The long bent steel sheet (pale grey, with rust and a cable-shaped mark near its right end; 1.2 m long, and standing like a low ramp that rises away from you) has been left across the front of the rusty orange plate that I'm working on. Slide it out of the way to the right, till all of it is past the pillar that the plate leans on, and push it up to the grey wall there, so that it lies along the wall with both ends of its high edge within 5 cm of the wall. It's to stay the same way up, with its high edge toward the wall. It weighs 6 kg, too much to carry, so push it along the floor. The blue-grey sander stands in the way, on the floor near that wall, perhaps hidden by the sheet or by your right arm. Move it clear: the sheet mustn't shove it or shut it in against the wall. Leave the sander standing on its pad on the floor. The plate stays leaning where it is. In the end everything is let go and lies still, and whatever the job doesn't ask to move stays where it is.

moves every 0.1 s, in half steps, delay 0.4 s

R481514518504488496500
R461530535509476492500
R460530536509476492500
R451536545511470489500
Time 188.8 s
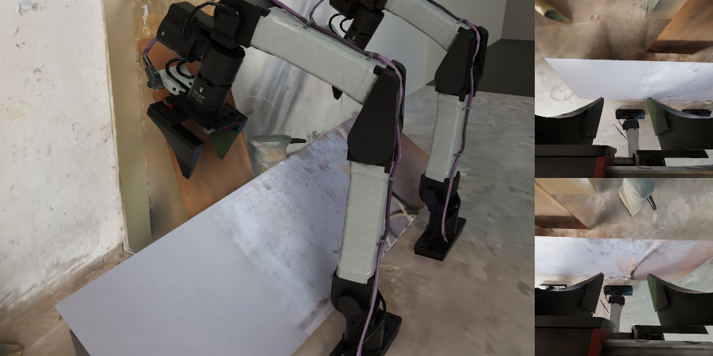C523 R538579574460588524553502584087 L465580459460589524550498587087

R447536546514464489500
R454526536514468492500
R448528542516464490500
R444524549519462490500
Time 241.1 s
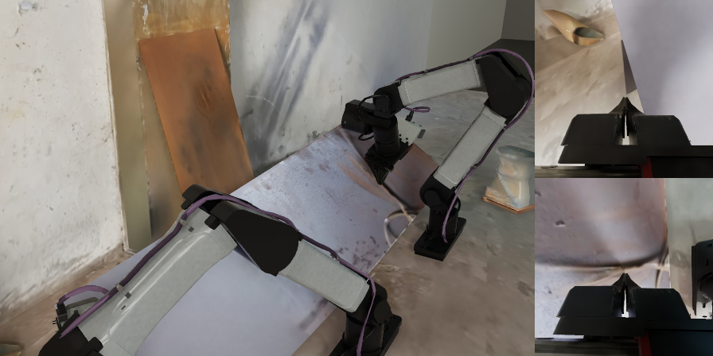C523 R564635568523583552567525430000 L428643398455540579586498550000

R566560459477506461500
R566560459477506461500
R566560459477506461500
R566560459477506461500
R500500500500500500500 L500500500500500500500
L500500500
R503504497
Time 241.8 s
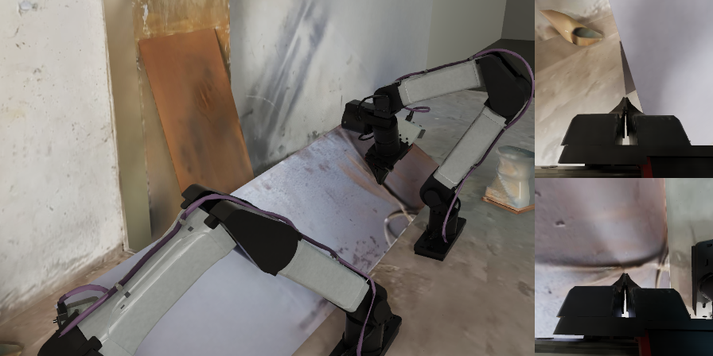C523 R564635568523583552567525430000 L429643398455541579587498550000

R524530485488500481500
R540550475481500469500
R543552472479502467500
R546554472478502466500
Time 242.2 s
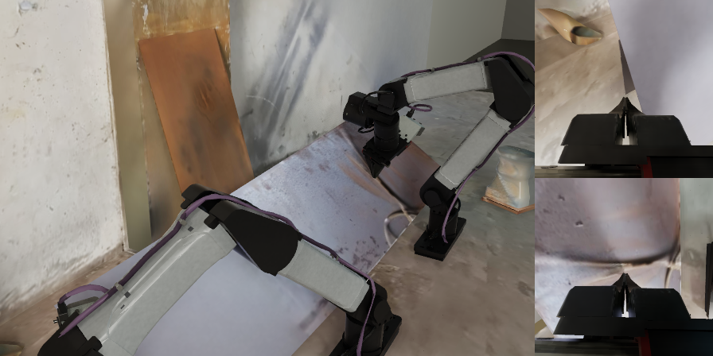C523 R558629572511580559562541433000 L429643398455541579587498550000

R546554472478502466500
R559560466472502457500
R570568460465504447500
R580578453460506439500
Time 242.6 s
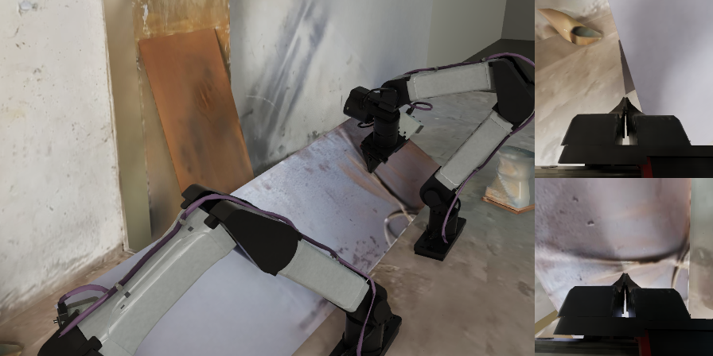C523 R558628572511580559562541433000 L429643399455541580587498550000

R587582449457506433500
R598588444456506431500
R610604438452508427500
R607602438453508431500
R500500500500500500500 L500500500
R500500500500500500500
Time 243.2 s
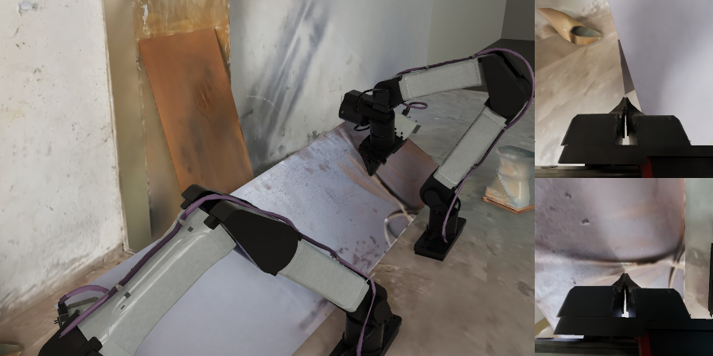C523 R558631572517581556565533432000 L429643399455541580587498550000

R519544488488500479500
R524550485485500476500 L497498497
R530552482482500473500 L497496497
R533554479481500471500 L497498497
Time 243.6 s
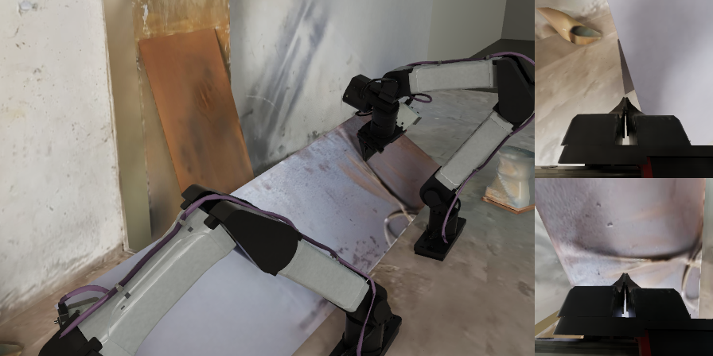C523 R554621575506576564559549436000 L429643399456541580587497550000

R534556478481502469500 L497498497
R534556478481502471500 L497498497
R546564472477502464540 L497498497
R557570464472504457540 L497498497
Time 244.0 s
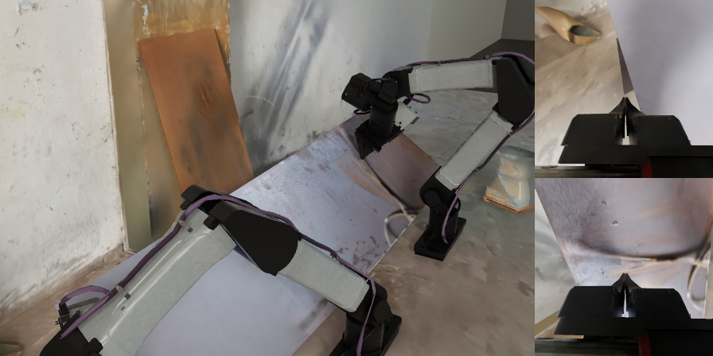C523 R553620576504576565558551437000 L429643399456541580587497550000

R569578459468504453540 L497498497
R579584452465504447540 L497498497
R587588446461506443540 L497498497
R594592442459506440526 L497498497
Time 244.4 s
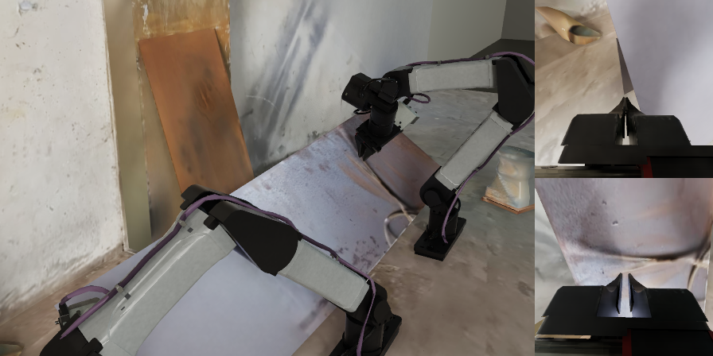C523 R553620576504576565558551437039 L429643399456541580587497550000

R600594439457506439507 L497498497
R603594437457506439500 L497498497
R606596434454506436500 L499498499
R610594432454508436500 L499498499
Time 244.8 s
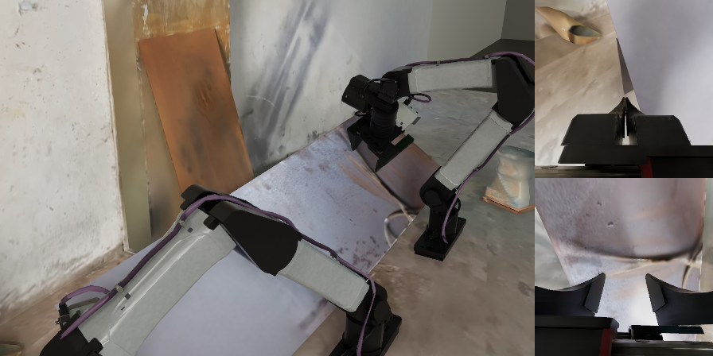C523 R555623574508578563561546435085 L429643399456541580587497550000

R611590431454508436500
R613586430454508436500
R611582431454508436500
R610578430454508436500
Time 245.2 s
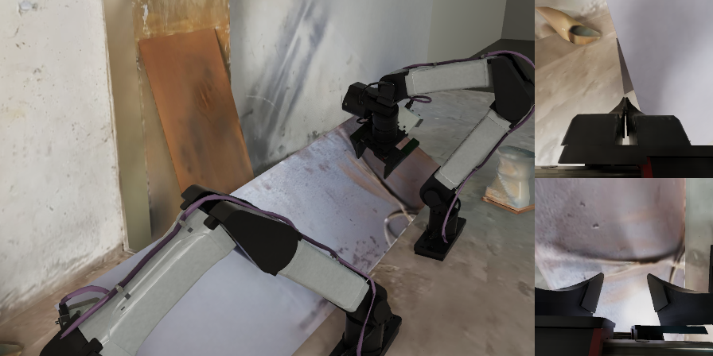C523 R560627572516580558565536433087 L429643399456541580587497550000

R606574431456506440500
R607576430454506438500
R604574429456506440500
R603574431456506440500 L497496500
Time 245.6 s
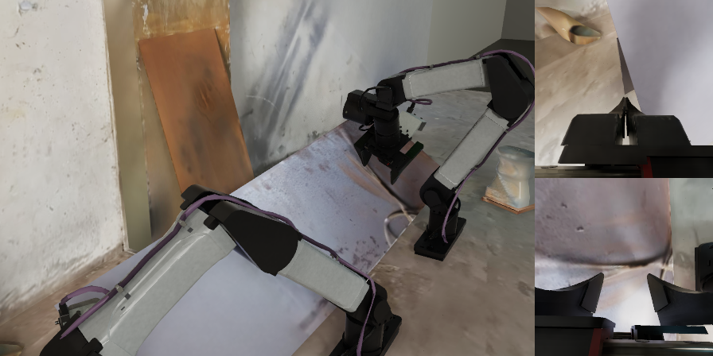C523 R563630570521581555566530431087 L429644399456541580587498550000

R606574428454506438500 L497496500
R603574428454506441500 L499496499
R603574428454506441500 L499496499
R606576425451506438500 L499496499
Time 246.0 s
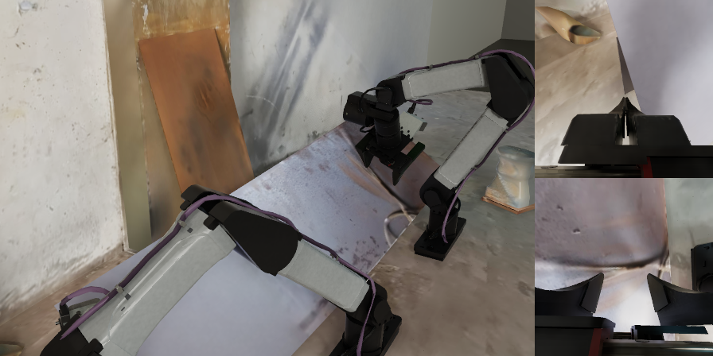C523 R564630570523581554566528430087 L429644399456541580587498550000

R606576425453506440500 L497496500
R604574427453506440500 L497496500
R602574427451506441500 L499496499
R604576424450506440500 L499496499
